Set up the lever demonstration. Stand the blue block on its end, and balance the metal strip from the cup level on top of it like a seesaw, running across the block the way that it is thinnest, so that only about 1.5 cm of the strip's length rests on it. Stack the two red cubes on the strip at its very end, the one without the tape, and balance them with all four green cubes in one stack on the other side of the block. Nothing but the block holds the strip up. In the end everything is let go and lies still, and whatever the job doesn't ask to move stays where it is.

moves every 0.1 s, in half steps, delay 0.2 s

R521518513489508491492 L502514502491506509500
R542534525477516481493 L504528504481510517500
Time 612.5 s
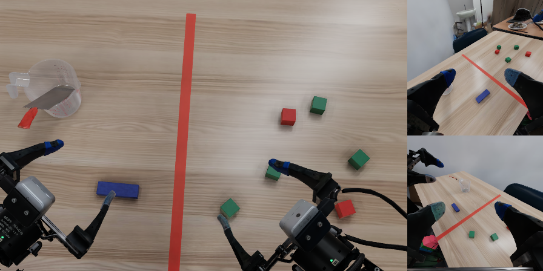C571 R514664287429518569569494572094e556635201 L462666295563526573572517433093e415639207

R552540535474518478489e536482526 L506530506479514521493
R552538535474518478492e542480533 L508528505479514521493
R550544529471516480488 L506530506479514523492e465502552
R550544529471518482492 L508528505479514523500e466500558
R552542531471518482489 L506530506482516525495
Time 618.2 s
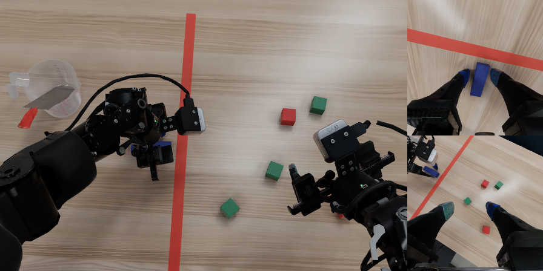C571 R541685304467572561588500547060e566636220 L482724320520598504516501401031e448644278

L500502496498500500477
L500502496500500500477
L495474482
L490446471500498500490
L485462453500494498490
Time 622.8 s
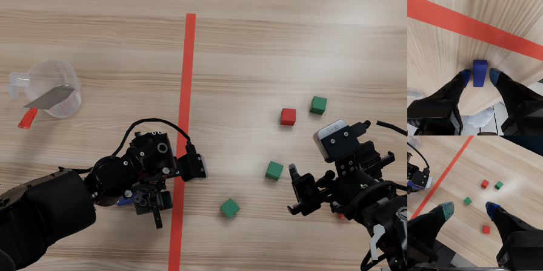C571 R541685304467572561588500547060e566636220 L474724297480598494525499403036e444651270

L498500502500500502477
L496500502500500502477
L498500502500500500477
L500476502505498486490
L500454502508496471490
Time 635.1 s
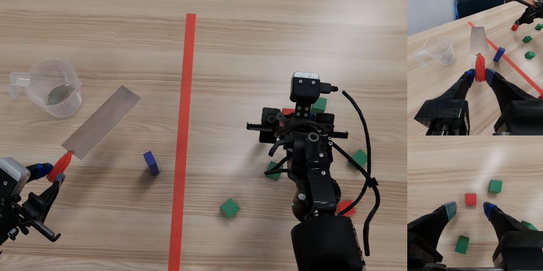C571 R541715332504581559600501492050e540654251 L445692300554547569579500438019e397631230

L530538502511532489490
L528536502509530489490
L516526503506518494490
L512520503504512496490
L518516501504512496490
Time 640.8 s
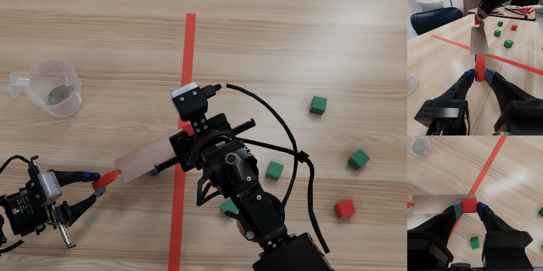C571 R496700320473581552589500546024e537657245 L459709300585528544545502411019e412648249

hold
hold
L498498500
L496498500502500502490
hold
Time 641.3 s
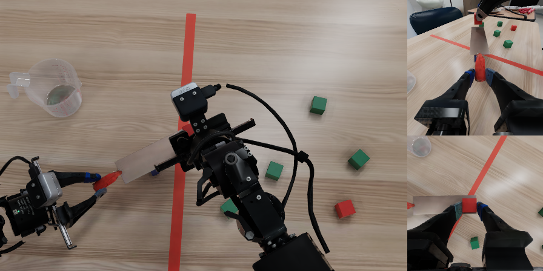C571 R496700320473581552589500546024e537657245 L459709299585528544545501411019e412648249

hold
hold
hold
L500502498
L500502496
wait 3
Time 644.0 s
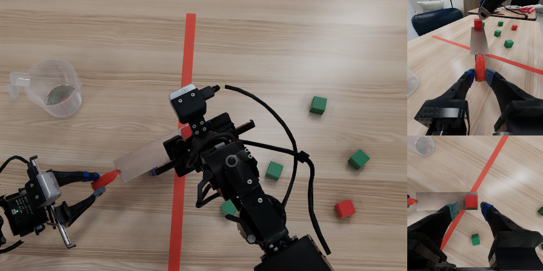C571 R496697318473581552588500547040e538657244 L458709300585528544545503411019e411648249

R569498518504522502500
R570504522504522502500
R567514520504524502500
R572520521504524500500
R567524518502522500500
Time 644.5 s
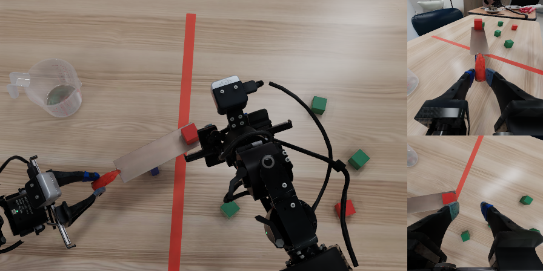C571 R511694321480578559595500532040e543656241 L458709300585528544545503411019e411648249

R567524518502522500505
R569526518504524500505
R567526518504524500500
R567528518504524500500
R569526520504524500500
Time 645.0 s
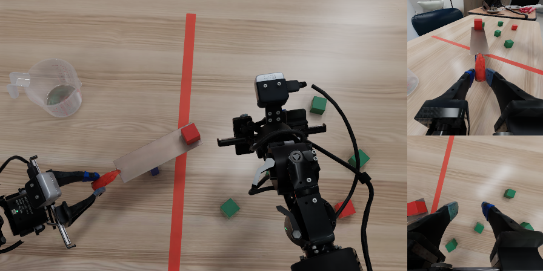C571 R526699326491576564599500514044e544655241 L458709300585528544545503411019e411648249

R567522520504522500500
R566522522504522500500
R561522520504522500500
R555520518504520500500
R537514514502514500500
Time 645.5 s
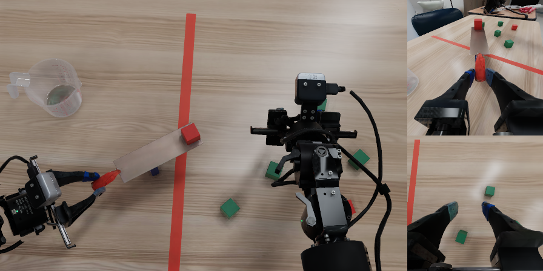C571 R543705331504574567600499495044e543655243 L458709300585528544545503411019e411648249

R527516512502512500500
R519518515504512502500
R519520511502510502500
R517516509502508500500
R515510509502508500500
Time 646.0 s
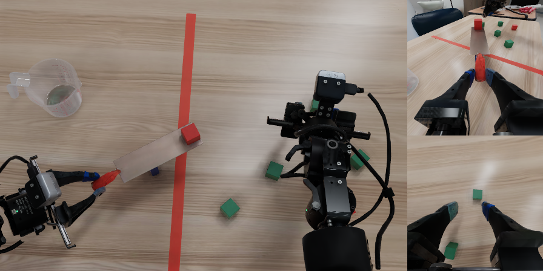C571 R551710334512573567599500483044e542655248 L458709300585528544545503411019e411648249

R509510507502506500500
R509508507502506500500
R510510507502506500500
R510510507502506500500
R506506504
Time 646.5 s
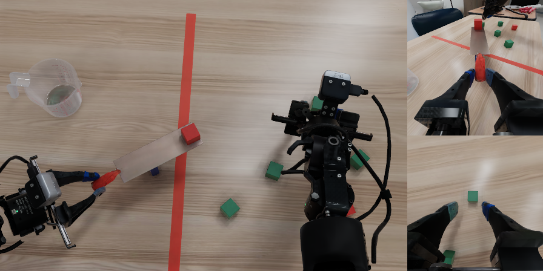C571 R554713336515572567598500478044e541654251 L458709300585528544545503411019e411648249

hold
hold
hold
hold
hold
hold
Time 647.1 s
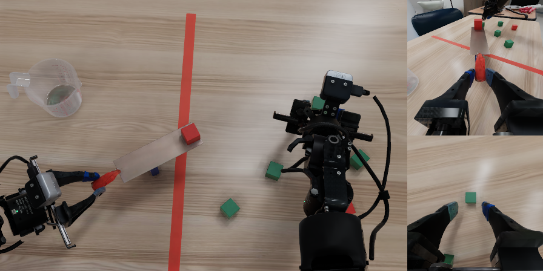C571 R555714337516572567597500476044e540653253 L458709300585528544545503411019e411648249

R503518510500500500508
R505536520500500500508
R505540518498500500505
R505534512
R502522504
R500510498
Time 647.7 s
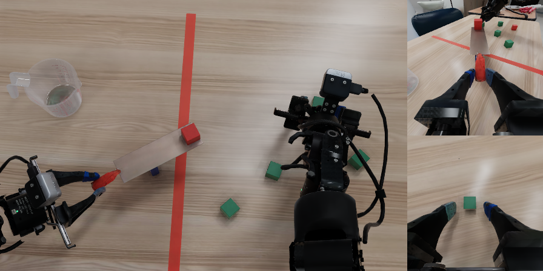C571 R556719341517571569597501475052e537650261 L458709300585528544545503411019e411648249

R502504496498500498460e500502498
R500502496498500498460
R500502496500500500460
R500502496500498500476
R504502496498500500476
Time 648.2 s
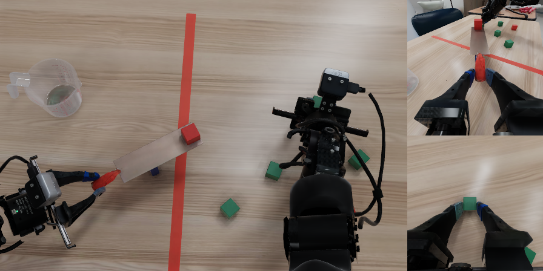C571 R556720341517571568597500475024e535647268 L458709300585528544545503411019e411648249

R504502496498500500476
R497472486
R493464484
R486430477504496500490
R462418466506490502490
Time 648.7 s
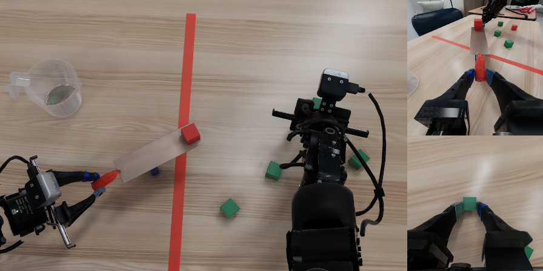C571 R555720339517573566597499476024e537650262 L458709300585528544545503411019e411648249

R445418453506484502490
R432438444504482502490
R432454448502480502490
R437468454502482500490
R443472458502484500490
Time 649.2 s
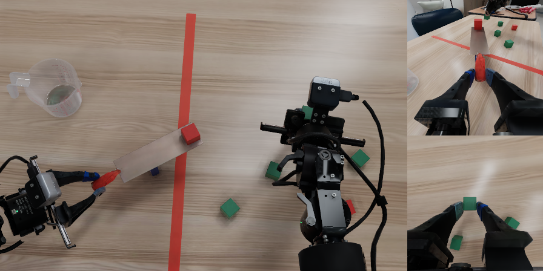C571 R547707331512572568599500483024e542656243 L458709300585528544545503411019e411648249

R439476454500482500490
R443476456502482500490
R439476456502482500490
R437480456500484500490
R439480462500484502490
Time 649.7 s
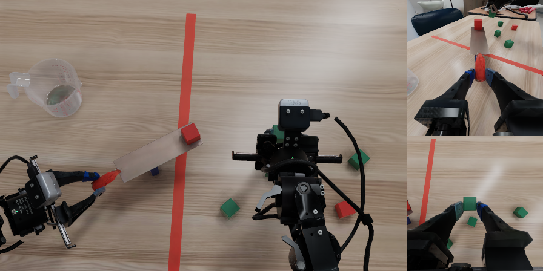C571 R532700319501572570600500499024e543656230 L458709300585528544545503411019e411648249

R436482466500484502490
R430484470502482500490
R430486474502482500490
R426492479500484502490
R423494483500484502490
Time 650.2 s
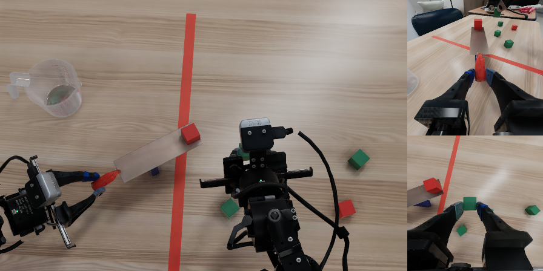C571 R517697310492572569599499513024e542656224 L458709300585528544545503411019e411648249

R421494487500484504490
R421492491500484502490
R421492493500484502490
R421494493500484502490
R425498493500484502490
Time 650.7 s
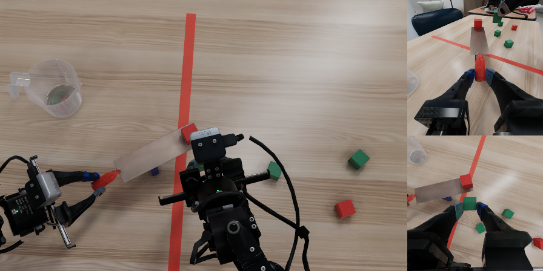C571 R499696306482572567596499527024e538657225 L458709300585528544545503411019e411648249

R425498493500484502490
R429496493500486500490
R452496495502490500490
R460500499502492502490
R466506504500492500490
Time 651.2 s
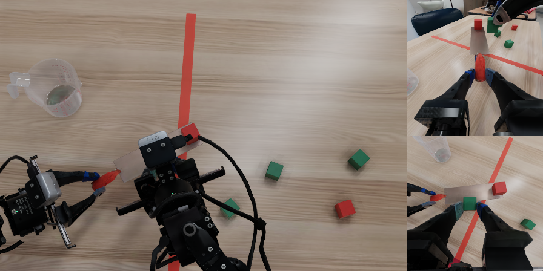C571 R483696304474572564592500538024e531659229 L458709300585528544545503411019e411648249

R464504506500492502490
R472502506502494502490
R476502504e501500522
R478500501502494500490e506500524
R482498505502494500490
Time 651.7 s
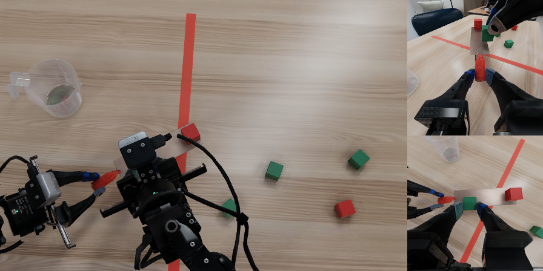C571 R475698304470572562590501543024e528660232 L458709300585528544545503411019e411648249

R486502503
R482500503500496502490
R482498503
R488496503e505498516
R492496501e507498512
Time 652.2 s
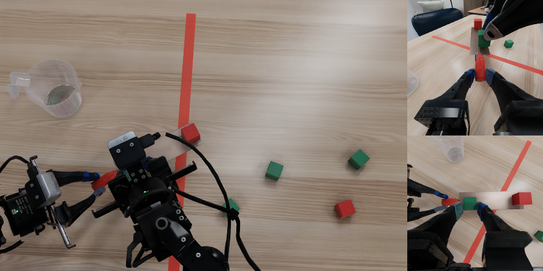C571 R472700305468573561589500546024e527660235 L458709300585528544545503411019e411648249

R498494502
R500496502
R500496502
R500496502
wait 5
R498504502
R496510502502500502490
R496512502
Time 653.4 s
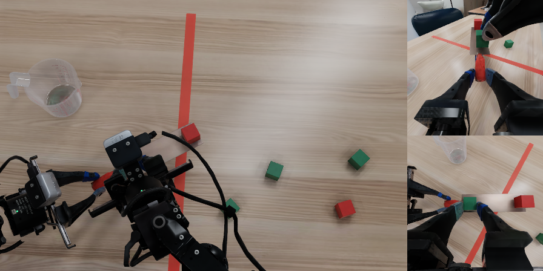C571 R470699305467572561588500547024e528660237 L458709300585528544545503411019e411648249

R498514498
R498508498
R498504498e505498508
R496502498500500500517e505498508
R500502500502500498517
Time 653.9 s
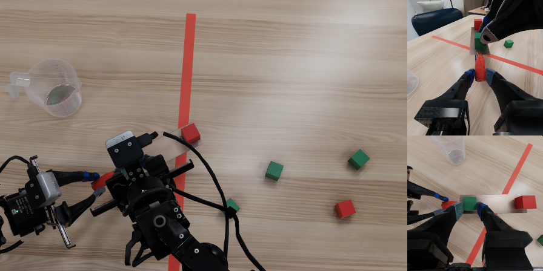C571 R471701306467571562588500547024e528660237 L458709300585528544545503411019e411648249

R502504500500500500515
R502504498
hold
hold
hold
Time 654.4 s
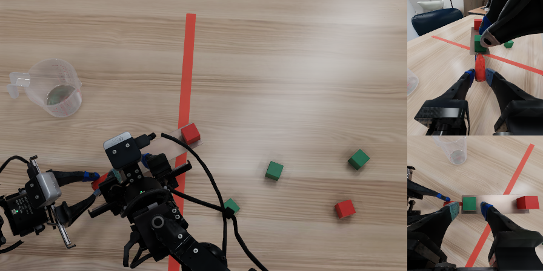C571 R470701305466571562588501547040e529660237 L458709300585528544545503411019e411648249

R507480488
R513458477
R534456476
R554470474502502502500
R543490481
R543500489502504500500
R556506492
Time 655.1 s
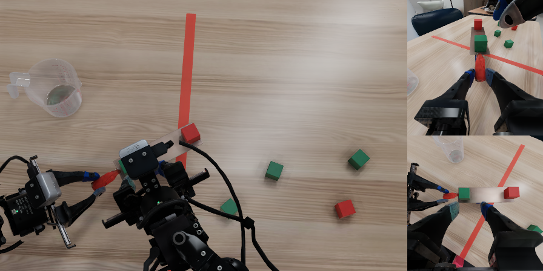C571 R476695301467570563588500547040e536659234 L458709300585528544545503411019e411648249

R577514489500504500500
R548506495
R546504495502504502500
R556506492
R577514489502504498500
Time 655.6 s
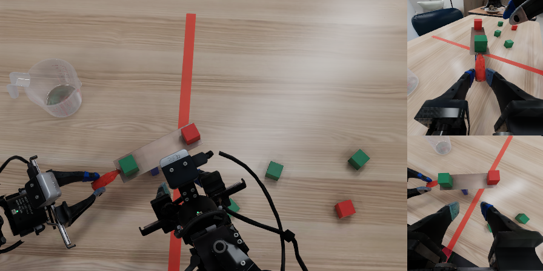C571 R491697298468570564590500544040e546654227 L458709300585528544545503411019e411648249

R550506493
R546506493502504500500
R556506492e522476472
R575512489502504500500
R552510493
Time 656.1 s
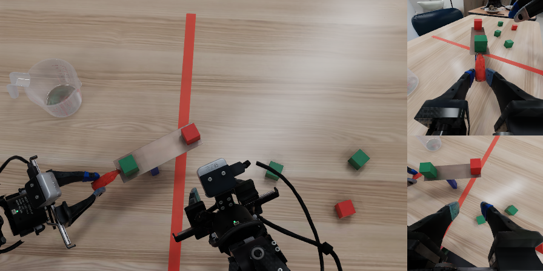C571 R502699297469569566591500542040e553649223 L458709300585528544545503411019e411648249

R552512493500504500505
R558510492502504502505
R579516489
R550510491
R552510493500504498500
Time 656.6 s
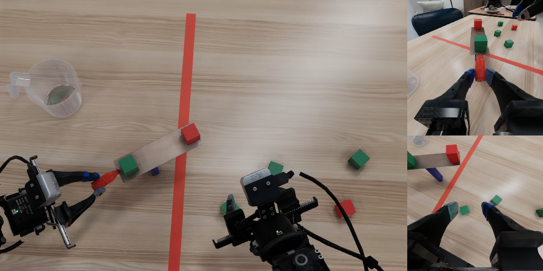C571 R519701294471567568592500539044e560642218 L458709300585528544545503411019e411648249

R558510492
R579518489500506498500
R552512493
R550510491496504498500
R559510490494504498500
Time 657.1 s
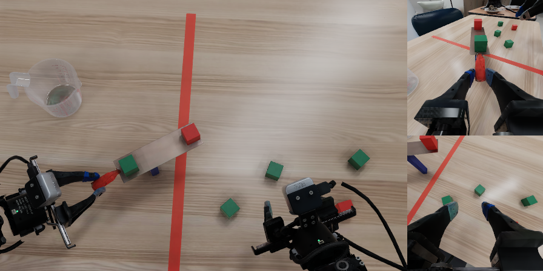C571 R534704292473567569593500536044e564636216 L458709300585528544545503411019e411648249

R580514491494504494500
R550510495
R552510493492504497500
R557510490488504497500
R568510494488504493500
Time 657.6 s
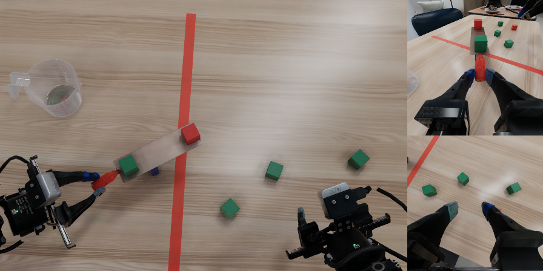C571 R547707290476570567594499534044e567633217 L458709300585528544545503411019e411648249

R552510495488504495500
R538514500492504497500
R528516504494502496500
R520518505494502496500
R512516501
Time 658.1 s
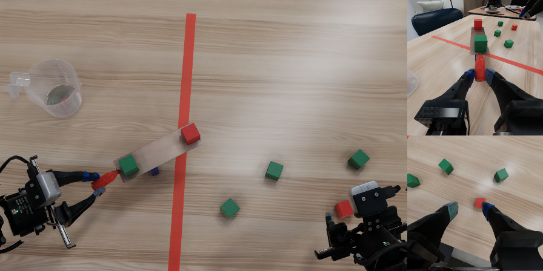C571 R560710289480577561595499531044e569631219 L458709300585528544545503411019e411648249

R508514499496502500500
R508514501496502500500
R506512504496502500500
R508512501494500498500
R506510500
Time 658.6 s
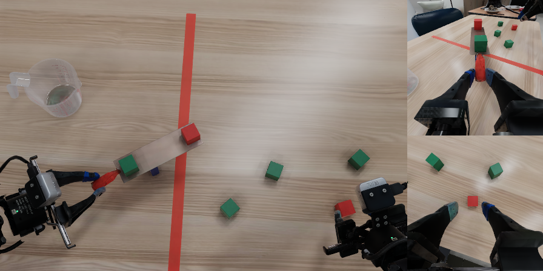C571 R564713289483579559596499529044e568633221 L458709300585528544545503411019e411648249

R502506500
R498504500
R494502500
R494502500
R494502500
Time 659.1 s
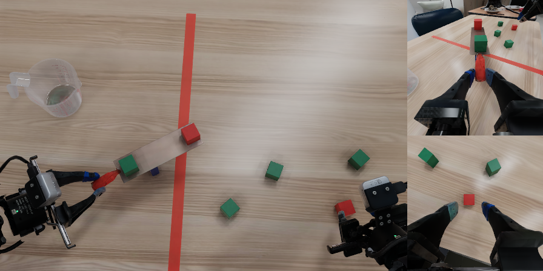C571 R565714289484581557596499529044e568634222 L458709300585528544545503411019e411648249

R494502500
hold
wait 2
R496520506500502500508
R495542514500502500508
R493544514500500502505
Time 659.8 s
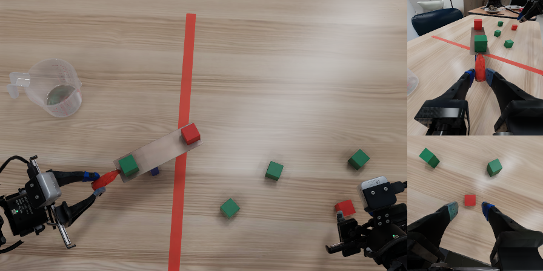C571 R565715290483581557596499529046e567635222 L458709300585528544545503411019e411648249

R499532514
R503514508500502500460
R502504502500502500460
R502500500500500500460
R502500500500500500476
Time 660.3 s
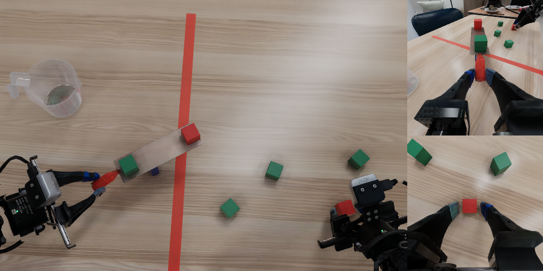C571 R564722292483581557596500529032e563641226 L458709300585528544545503411019e411648249

R502500500500500500476
R502500500500500500476
R492464501
R484426501
R461426515502496500490
R441450524502492500490
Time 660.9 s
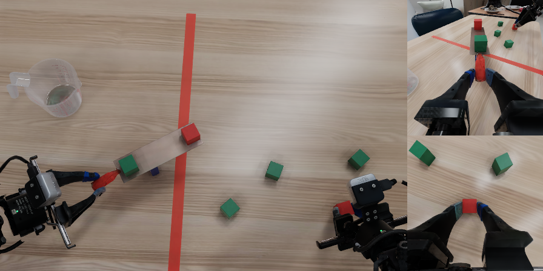C571 R562719291483581555596501529024e564640225 L458709300585528544545503411019e411648249

R433468524502492504490
R437474524502494502490
R434476526
R428474529502494502490
R428474529502492502490
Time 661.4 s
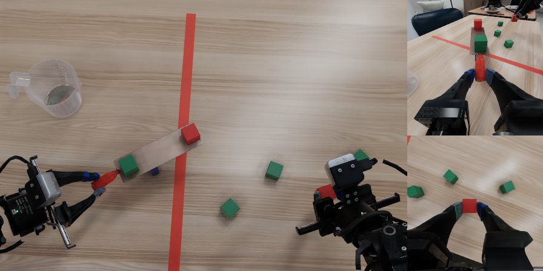C571 R550708297481581555595500532024e567636223 L458709300585528544545503411019e411648249

R428474529502492502490
R428474529502494502490
R430474529502494500490
R430472529502494500490
R430472529502494502490
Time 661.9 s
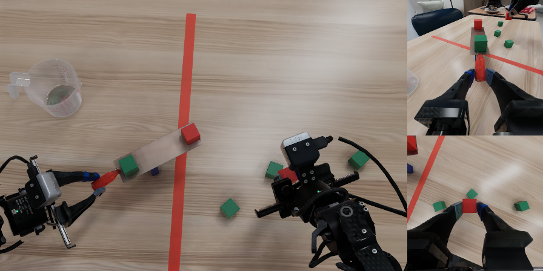C571 R534703303479581554593500537024e563642227 L458709300585528544545503411019e411648249

R430472529502494502490
R430474529502494502490
R430474529502494502490
R430474529502494502490
R432474528502494502490e456526537
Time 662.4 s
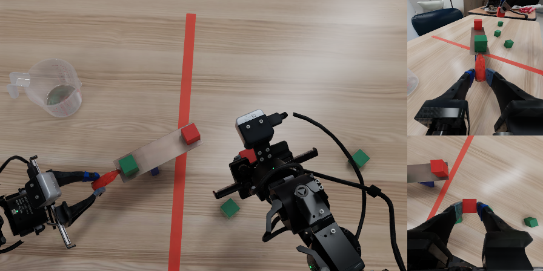C571 R517698309476581553591500541024e556648235 L458709300585528544545503411019e411648249

R440476526e458522533
R459484517500498500490
R469494516
R473502518500498500490
R473504518
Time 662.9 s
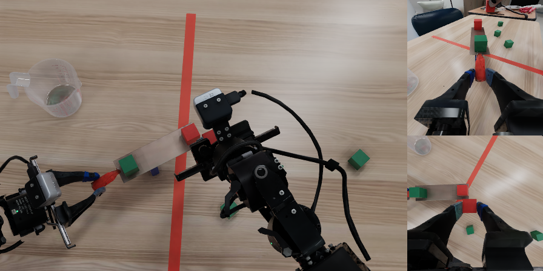C571 R503693315473581553589500545024e548653243 L458709300585528544545503411019e411648249

R481504515500498500490
R483504511
R487502509
R487502509
R487502509502498500490
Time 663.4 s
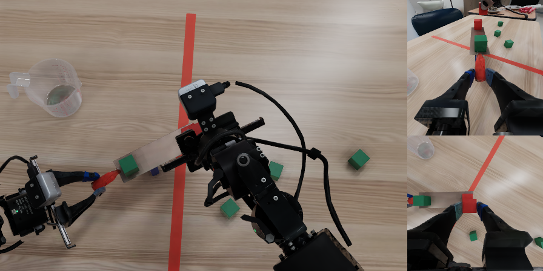C571 R498694318473581552589501546024e544654247 L458709300585528544545503411019e411648249

R487502509
R490500507
R494498506
R498498504
hold
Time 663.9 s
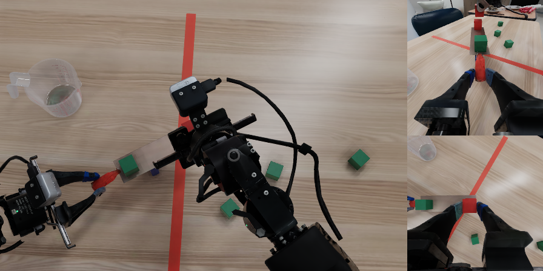C571 R495694319472581552588500547024e542654248 L458709300585528544545503411019e411648249

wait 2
R498504502
R496510502
R498512502
R498512500502500500490
R500506500
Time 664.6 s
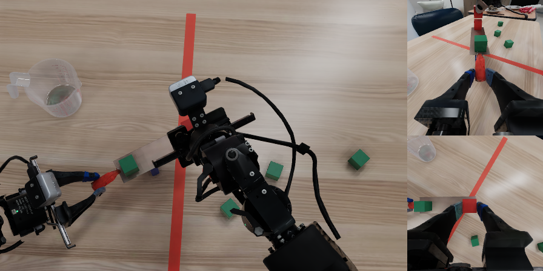C571 R495695320472580553588500547024e541655249 L458709300585528544545503411019e411648249

R500504498
R500502496498500500517
R500502496498500500517
R500502498498500500515
hold
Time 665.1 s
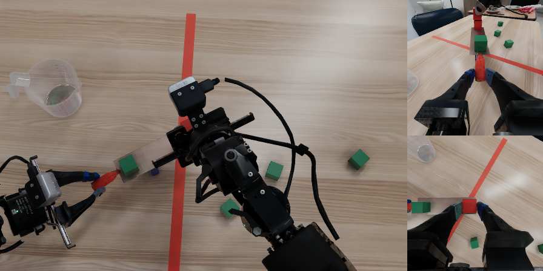C571 R495696321472580554588499547031e541655249 L458709300585528544545503411019e411648249

hold
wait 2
R505478490
R511454479
R520460469502498500500
R527480460502496500500
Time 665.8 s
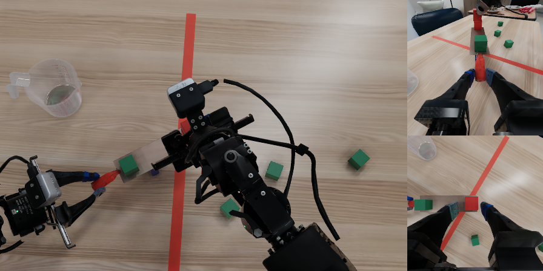C571 R495694319472581552588500548040e542654248 L458709300585528544545503411019e411648249

R535516448500492500500
R535532448500490500500
R535538452498490498500
R533536452500490500505
R535536452502490500505
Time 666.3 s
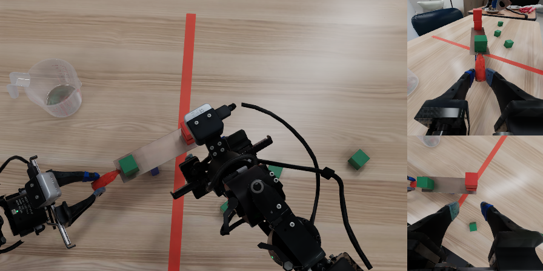C571 R501695308469581550585499553040e551652239 L458709300585528544545503411019e411648249

R533538450498492500500
R533536454498492500500
R533534458500492500500
R533534460498492498500
R524524470500494498500
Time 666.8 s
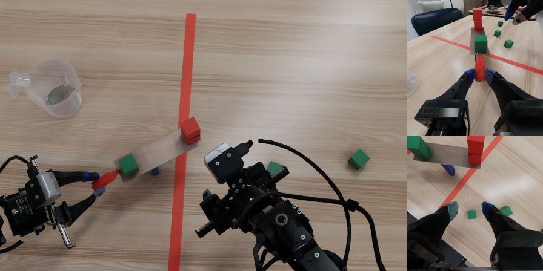C571 R508703296464580548580500560044e558647230 L458709300585528544545503411019e411648249

R517524483500496498500
R509526487
R507524491500496500500
R503520492
R504518494
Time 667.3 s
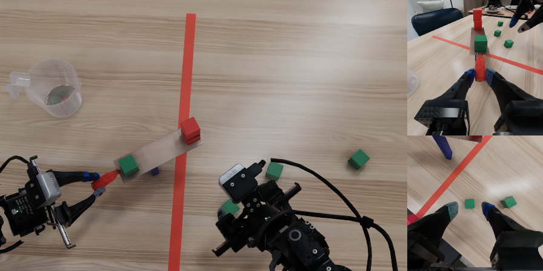C571 R513709291463581546578500563044e560645226 L458709300585528544545503411019e411648249

R502516494500498500500
R499514492500496500500
R502514494
R502512496
R500506498
